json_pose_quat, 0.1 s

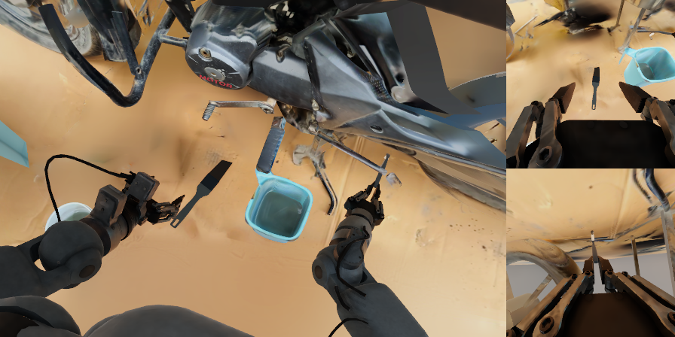R 540 -144 107, 86 -13 -49, 17 99 3, 10. L 320 290 239, 68 -12 -72, -18 -98 0, 79. Camera 113 10 1214, 31 12 -94, 37 -93 0
{"right": {"position": [0.540, -0.144, 0.107], "rotation": [0.502, 0.080, 0.861, -0.028], "gripper": 0.010}, "left": {"position": [0.320, 0.290, 0.239], "rotation": [0.033, 0.924, -0.082, 0.371], "gripper": 0.079}}

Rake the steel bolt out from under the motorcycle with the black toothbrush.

{"right": {"position": [0.537, -0.144, 0.106], "rotation": [0.499, 0.080, 0.862, -0.028], "gripper": 0.000}}
